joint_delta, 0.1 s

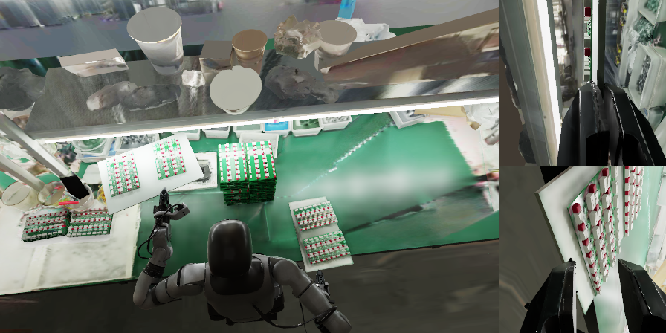R joints 69 -47 15 -11 -40 3 -51, 9 -297 55, 84 -21 -50, 48 -12 87, 26. L joints 9 62 19 -44 34 28 -18, 319 255 276, 100 0 -1, -1 1 -100, 4. Camera -151 -37 1191, 51 -3 -86, -9 -100 -2

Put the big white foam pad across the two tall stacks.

R500500500500500500500499 L296555306463543659419496
